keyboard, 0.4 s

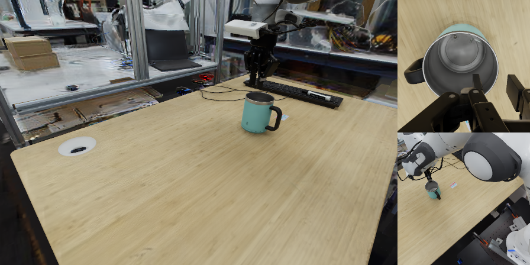R 191 213 667, 0 100 0, -45 0 89, 31. Camera 360, 2 52 85, 100 -3 0

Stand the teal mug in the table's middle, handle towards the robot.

> d17 r20 s9 z57
